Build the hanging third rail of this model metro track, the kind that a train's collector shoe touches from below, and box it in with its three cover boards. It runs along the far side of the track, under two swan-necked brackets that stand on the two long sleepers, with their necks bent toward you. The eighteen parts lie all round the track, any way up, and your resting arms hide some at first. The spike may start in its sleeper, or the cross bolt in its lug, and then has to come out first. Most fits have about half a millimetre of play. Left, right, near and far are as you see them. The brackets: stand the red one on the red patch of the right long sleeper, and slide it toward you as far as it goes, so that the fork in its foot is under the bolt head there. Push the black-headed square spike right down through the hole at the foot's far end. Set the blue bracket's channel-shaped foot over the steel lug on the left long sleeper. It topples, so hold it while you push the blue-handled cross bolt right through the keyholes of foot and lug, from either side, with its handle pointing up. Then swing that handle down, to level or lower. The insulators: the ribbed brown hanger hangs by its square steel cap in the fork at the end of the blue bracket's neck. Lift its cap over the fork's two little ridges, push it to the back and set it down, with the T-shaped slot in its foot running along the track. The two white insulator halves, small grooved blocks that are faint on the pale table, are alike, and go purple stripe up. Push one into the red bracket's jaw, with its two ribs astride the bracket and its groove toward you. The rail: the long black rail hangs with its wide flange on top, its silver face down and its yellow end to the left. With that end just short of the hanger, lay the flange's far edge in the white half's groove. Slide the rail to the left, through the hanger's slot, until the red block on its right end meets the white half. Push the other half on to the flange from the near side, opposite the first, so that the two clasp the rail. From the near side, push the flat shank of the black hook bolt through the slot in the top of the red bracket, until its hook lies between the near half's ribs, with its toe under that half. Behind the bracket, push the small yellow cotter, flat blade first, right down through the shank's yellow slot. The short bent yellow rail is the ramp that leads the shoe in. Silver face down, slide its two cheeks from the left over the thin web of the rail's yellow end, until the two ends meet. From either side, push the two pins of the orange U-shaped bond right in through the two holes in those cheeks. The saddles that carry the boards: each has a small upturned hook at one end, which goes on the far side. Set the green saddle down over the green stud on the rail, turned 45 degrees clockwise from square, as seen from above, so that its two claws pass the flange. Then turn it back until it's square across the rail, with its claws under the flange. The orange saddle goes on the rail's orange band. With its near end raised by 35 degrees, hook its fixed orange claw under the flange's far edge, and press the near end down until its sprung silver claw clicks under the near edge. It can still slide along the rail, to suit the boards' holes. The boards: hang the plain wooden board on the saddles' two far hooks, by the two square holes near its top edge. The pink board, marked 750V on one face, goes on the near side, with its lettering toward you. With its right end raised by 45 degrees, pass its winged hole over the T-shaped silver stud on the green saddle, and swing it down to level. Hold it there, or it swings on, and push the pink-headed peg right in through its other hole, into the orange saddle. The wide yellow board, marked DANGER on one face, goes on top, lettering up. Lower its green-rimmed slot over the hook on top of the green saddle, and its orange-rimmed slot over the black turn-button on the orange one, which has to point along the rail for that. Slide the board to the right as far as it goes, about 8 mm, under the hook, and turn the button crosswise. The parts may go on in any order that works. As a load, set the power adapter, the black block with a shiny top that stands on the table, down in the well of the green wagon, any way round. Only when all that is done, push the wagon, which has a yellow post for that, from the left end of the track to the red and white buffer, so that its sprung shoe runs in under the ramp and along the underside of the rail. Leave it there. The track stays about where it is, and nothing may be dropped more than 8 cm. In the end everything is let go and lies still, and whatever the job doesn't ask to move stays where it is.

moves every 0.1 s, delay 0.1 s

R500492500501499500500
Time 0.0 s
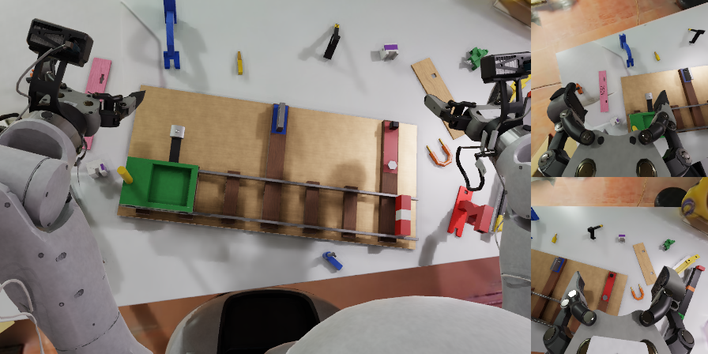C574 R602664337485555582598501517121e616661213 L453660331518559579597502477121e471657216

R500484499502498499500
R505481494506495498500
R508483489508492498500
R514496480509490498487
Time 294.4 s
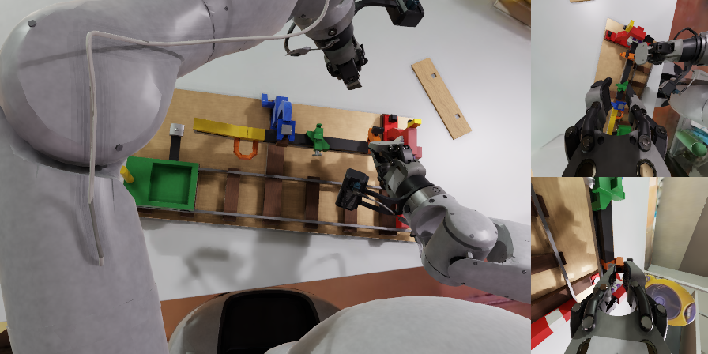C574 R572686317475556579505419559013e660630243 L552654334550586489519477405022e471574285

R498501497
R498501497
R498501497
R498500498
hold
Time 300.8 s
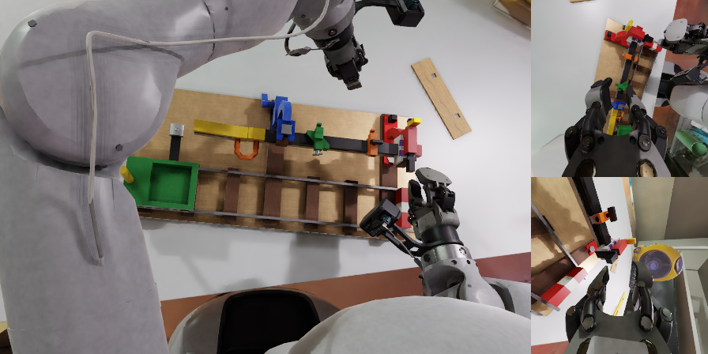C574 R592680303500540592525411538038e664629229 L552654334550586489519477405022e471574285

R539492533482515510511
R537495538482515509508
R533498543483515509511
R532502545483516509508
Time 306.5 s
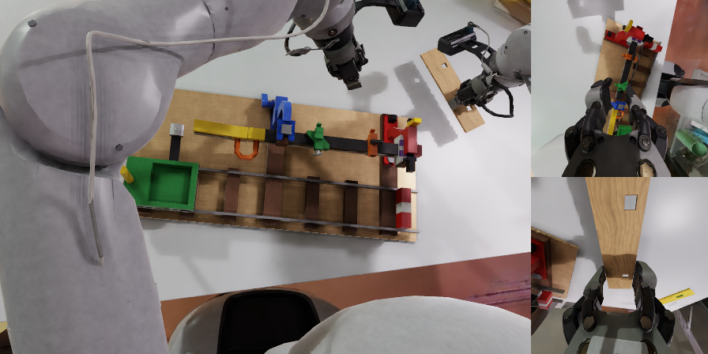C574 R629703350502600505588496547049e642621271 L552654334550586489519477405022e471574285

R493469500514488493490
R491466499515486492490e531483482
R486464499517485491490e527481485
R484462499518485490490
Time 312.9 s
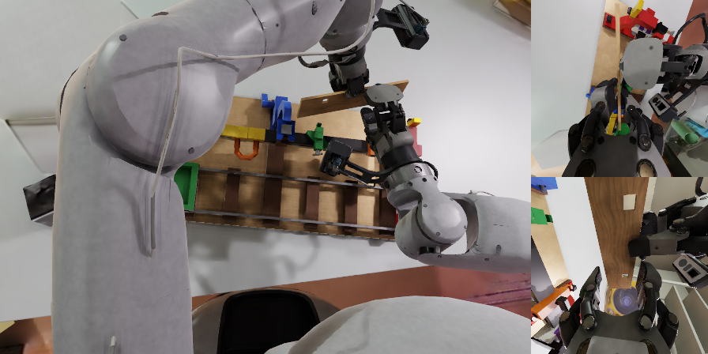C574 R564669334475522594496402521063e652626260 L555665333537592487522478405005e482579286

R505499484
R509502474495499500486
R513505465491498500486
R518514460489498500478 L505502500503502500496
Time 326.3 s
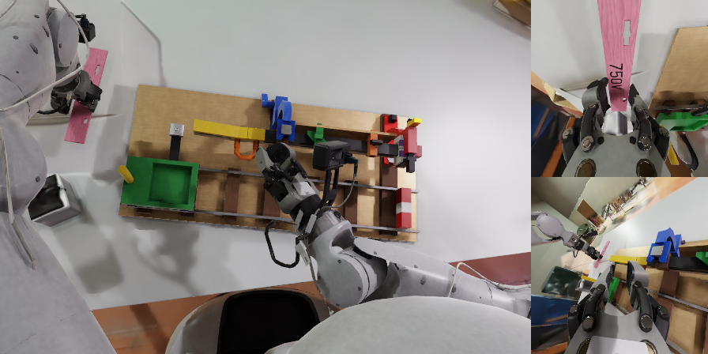C574 R517675311448520583572563530022e627656237 L435705337500600500599500486032e444595274

R497500505 L503492502
R497500503 L502493501
R497500502 L502493501
R498499501 L503493501
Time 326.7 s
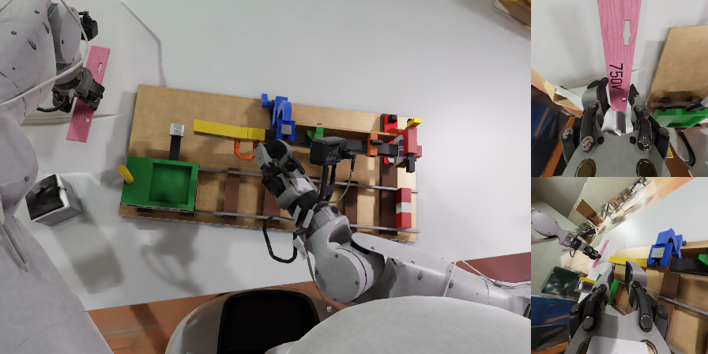C574 R516675312448520583572563530019e626656237 L436702337500600500599499486032e443593273

R498500501 L503494502
R498500502 L503494501
R498500501 L502495501
L501497501
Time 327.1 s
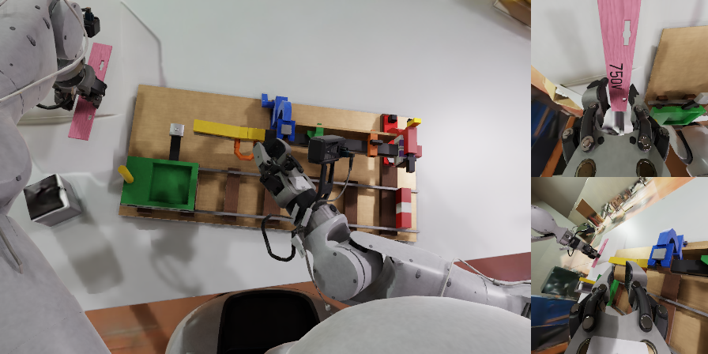C574 R516675313448520583572563530019e625657238 L437700337501600500599499486032e443591273

hold
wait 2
L504494499500499499490
L509488497500498497490
L520484495502496492490
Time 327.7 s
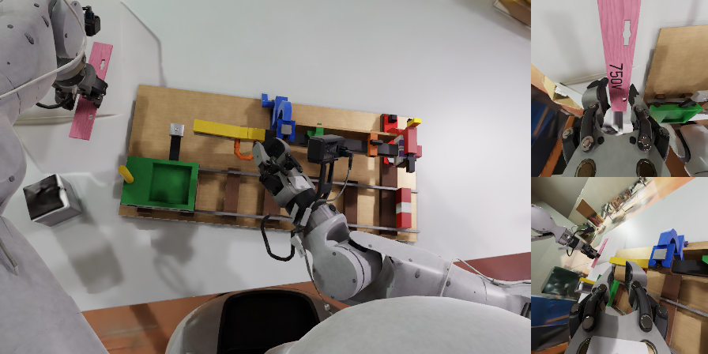C574 R516675313448520583572563530019e625657238 L438698337501600500599499487032e441590272

L528482494503494489490
L537480493504492485490
L544478493505490482490
L549478494505490480490
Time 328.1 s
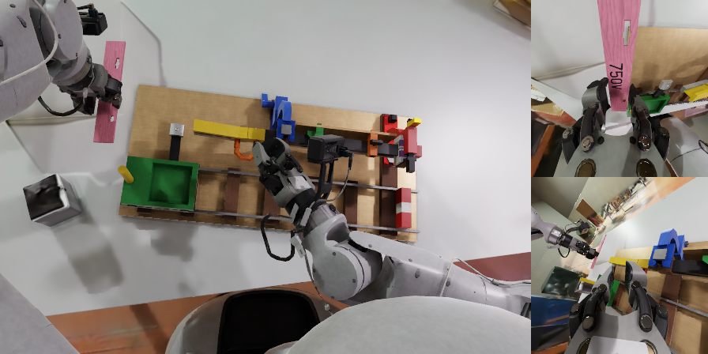C574 R516675313448520583572563530019e625657238 L451691333519598504598481498032e434584267

L552478497504490480490
L553480502504489480490
L553482506504489480490
L553488506502490480490
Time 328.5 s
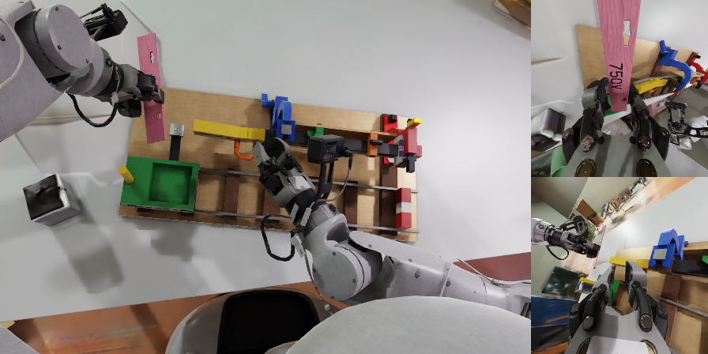C574 R516675313448520583572563530019e625657238 L472683333545588515588453511032e428584260

L553491506501490480490
L547494504501490482490
L543495502501492484490e499517498
L534497500501494488490
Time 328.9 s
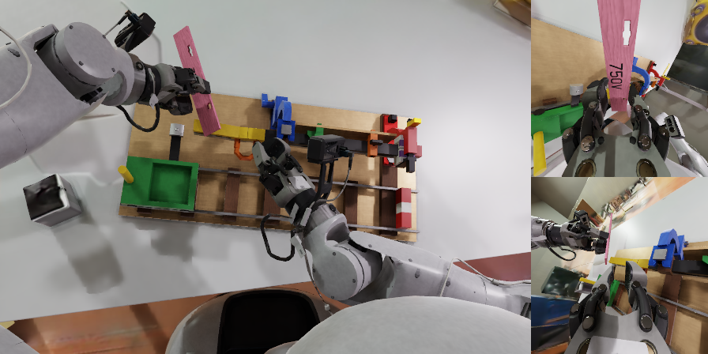C574 R516675313448520583572563530019e625657238 L493679335564573525569431522032e427588259

L527497499501495491490
L520498497500497494490
L516498496500499497490
L511499495
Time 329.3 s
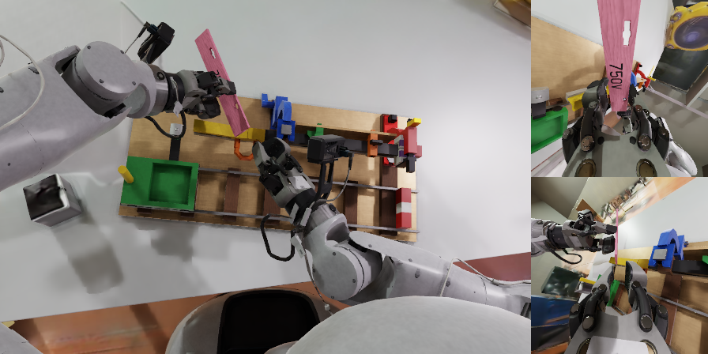C574 R516675313448520583572563530019e625657238 L503678334570565529560424525032e427592258

L510498495
L505499497
hold
hold
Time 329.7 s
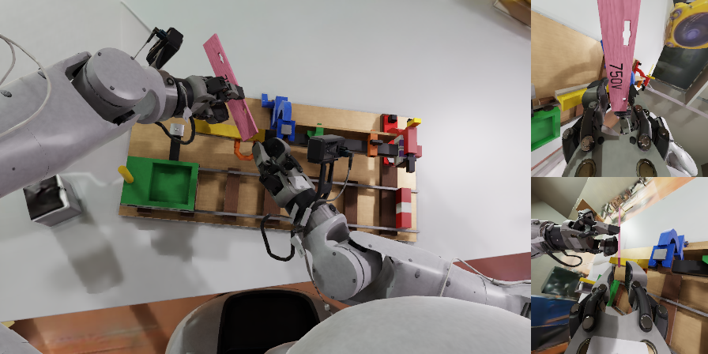C574 R516675313448520583572563530019e624657238 L506677332571564529559424525032e427592258

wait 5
R497501504
R493501508
R495500507
R496500507
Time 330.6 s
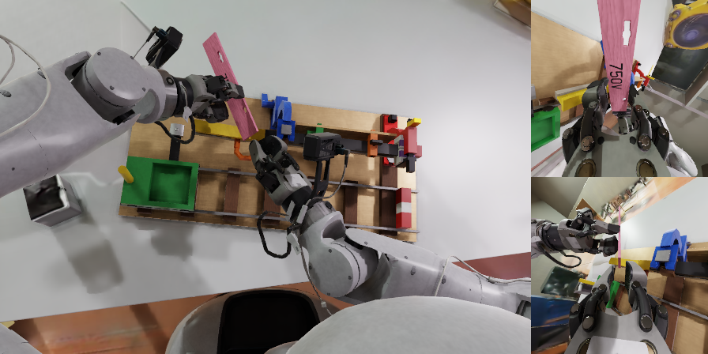C574 R514675314448520583572563530019e623657239 L506677332571564529559423525032e427592258

R496501508
R496500508
R498500506
R498501506
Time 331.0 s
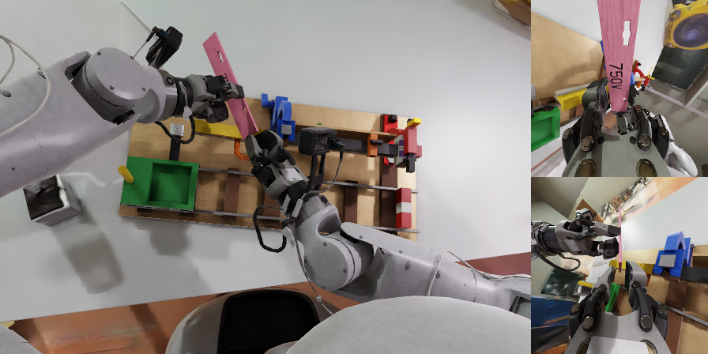C574 R513676316448520583572563530019e621657240 L506677332571564529559423525032e427592258

R497501507
R498500506
R499499505
R499500504
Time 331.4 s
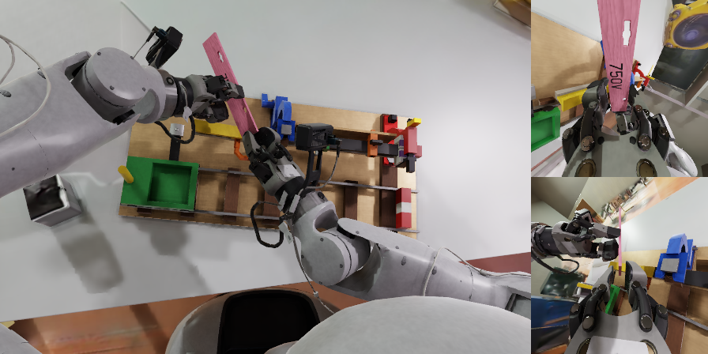C574 R512676318448520583572563530019e620657241 L506677332571564529559423525032e427592258

R499500503501500500481
R500500502501500500481
R500499502500500500493
hold
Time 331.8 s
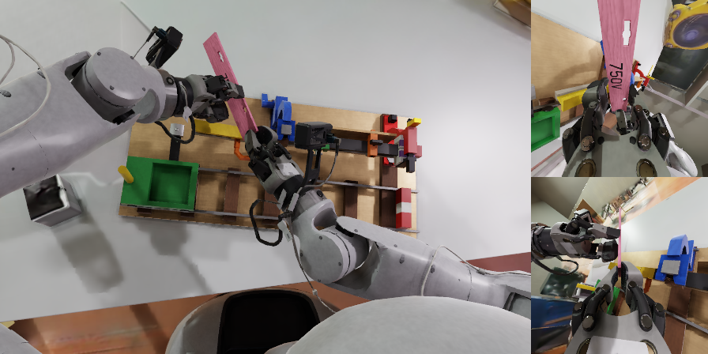C574 R511676319448519583572562530005e620657241 L506677332571564530559423525032e427592258

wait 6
L500500500500500500515
L500500500500500500515
L500500500500500500512
hold
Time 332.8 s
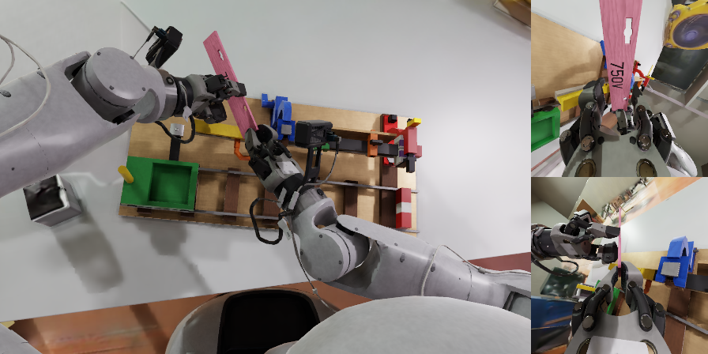C574 R511676319448519583572562530005e620657241 L506677332571564530559423525044e427592258

hold
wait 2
L497498499
L495496498
R505498497501497498496 L491491497501502500500
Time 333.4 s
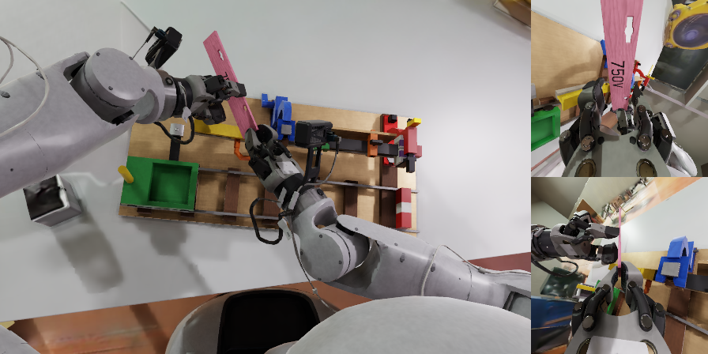C574 R511676319448519583572562530005e620656242 L505677332571564529559423525045e427591258

R510496494502495496496 L490487496503504501500
R520492491504489490496 L491481496509510504500
R526490487506483486496 L494477494513517506500
R534486487508479483496 L504474494517523506494
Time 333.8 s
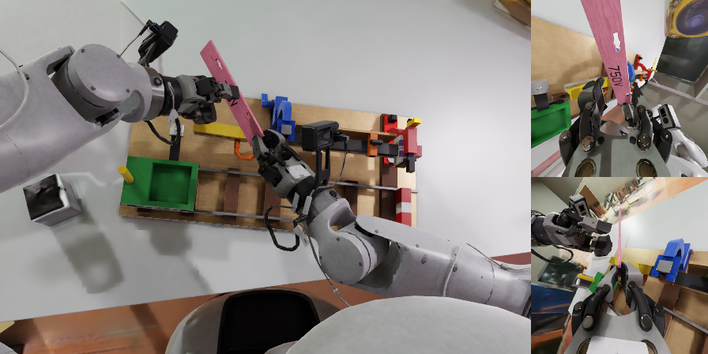C574 R516673314437523574572553545005e633649246 L502670329572565525566425507045e424588255

R538487486508477481496 L512472494519526507494
R541486487508477480496 L518476490519527506491
R542488487507478480496 L522478487519527505494
R542489488507478481496 L523488483519527505491
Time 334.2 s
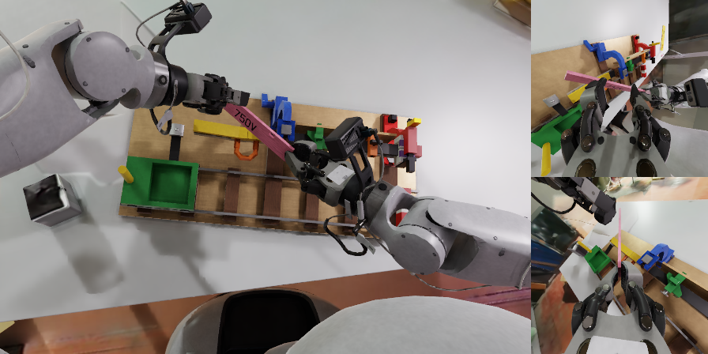C574 R529668305422537551562529573005e653631251 L508661324574566514565435460035e425584255

R543491490507477481496 L525494481520527504494
R544494494506477481496 L525502481520526503492
R545497497506478481496 L525506480520527502494
R540500501505481484496 L524510480520527502491
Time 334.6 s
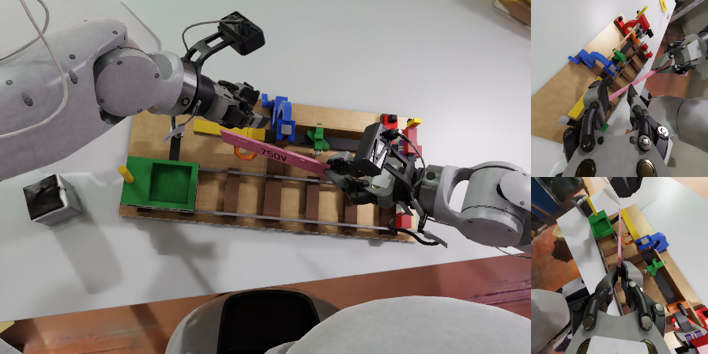C574 R543667298420554527539513591005e664616250 L516661318575566505546454424027e427583258

R535503505504483486496 L524512481521526501494
R528505510503487489496 L524513482521525501500
R521506513503490492496 L524515482520525501500
R514507512502493494496 L525515484516521500500
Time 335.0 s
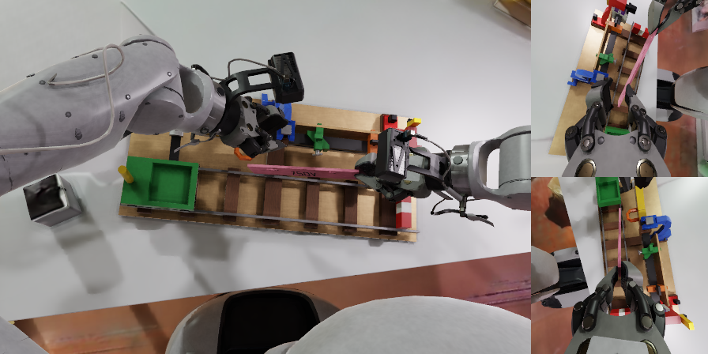C574 R556669298428568509515503599005e667610250 L526667310573568497508487401020e430587262

R510507511502495495496 L525517486513516500500
R507506509501496496496 L522516489508510500500
R505506508500497497496 L520514491503505500500
R502503505 L515510496
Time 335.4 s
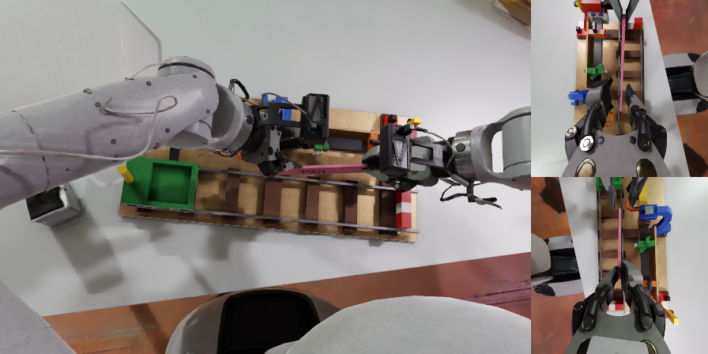C574 R559672301431572505508501600005e666609252 L535674305572569495492500400020e434590266

R501501503 L510507498
L505503500
L502500500
hold
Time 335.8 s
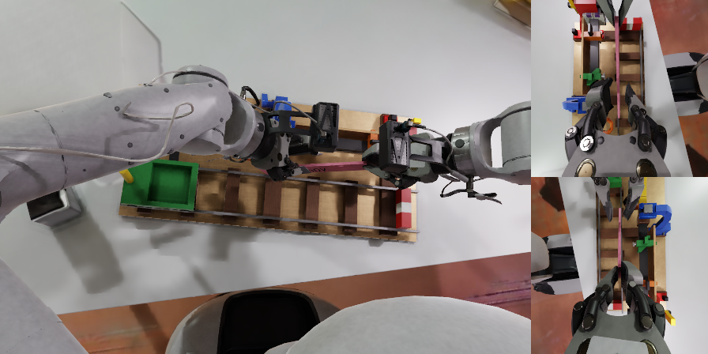C574 R559672302431572505508501600005e665609253 L537676305572569494491500400020e437592268

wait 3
L504502501499500499500
L508506502498501499500
L509508500
L507506500
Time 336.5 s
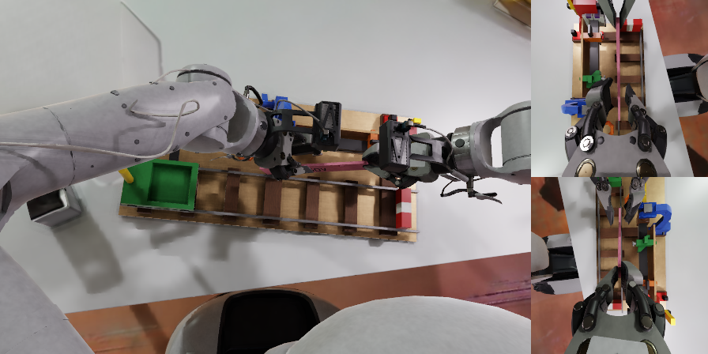C574 R559672302431573505508501600005e665609253 L539677305573568493491499400020e438593270

L506505499
L504504500
L504504499
L505504500
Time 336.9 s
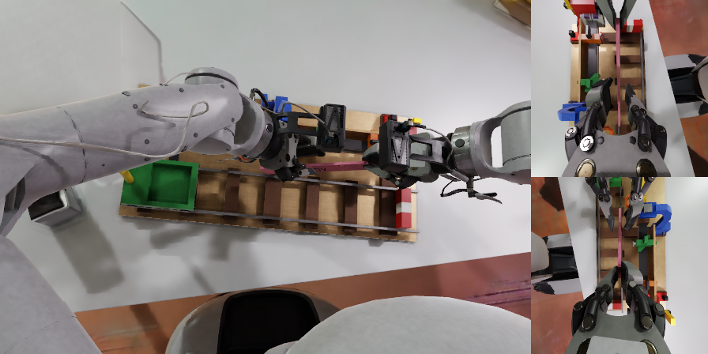C574 R559672302431573505508501600005e665609253 L541680305573568492491499400020e440595271

L504503499
L502502499
L502502500
L502502500500500500480
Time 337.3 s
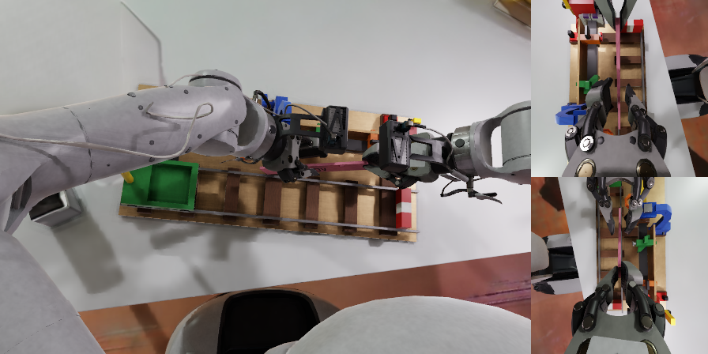C574 R559672302431573505508501600005e665609253 L543680305573568492491499400020e441595272

L501501500500500500480
L500500500500500500492
hold
hold
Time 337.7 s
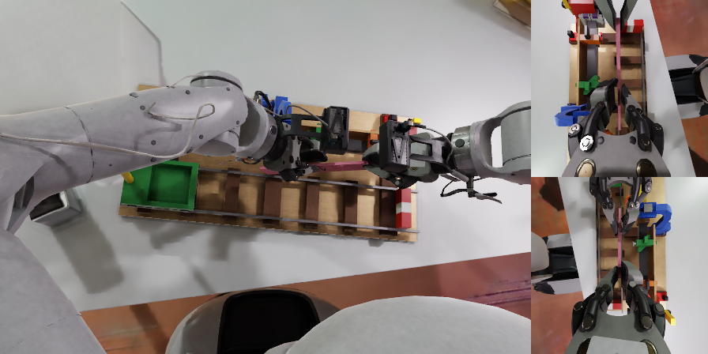C574 R559672302431573505508501600005e665609253 L543681305573568492491499400005e441595272

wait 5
R500500500500500500516
R500500500500500500516
R500500500500500500512
hold
hold
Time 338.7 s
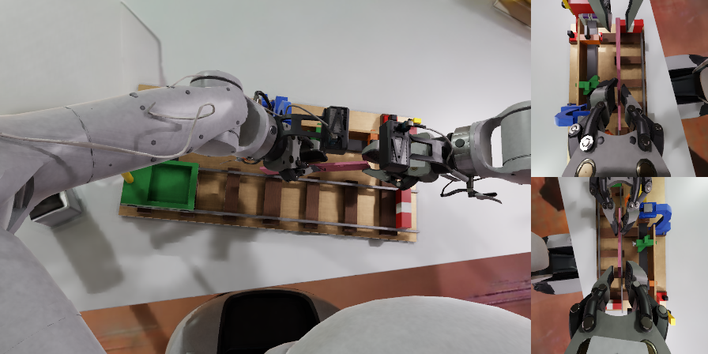C574 R559672302431573505508501600019e665609253 L543681305573568492491499400005e441595272

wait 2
R503497499
R505494499
R510490500
R513486501
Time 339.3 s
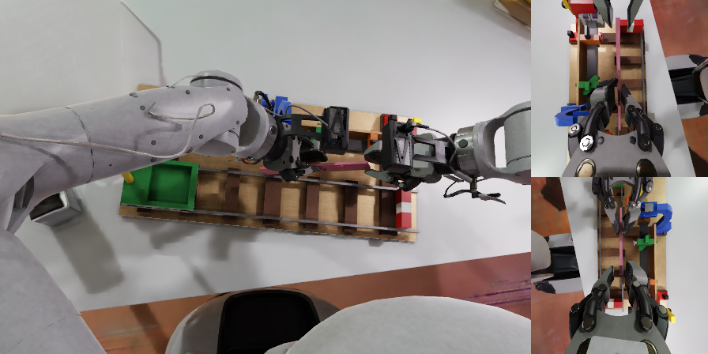C574 R561670301431573504508502600019e666608252 L543681305573568492491499400005e441595272

R510490502
R504496502
hold
hold
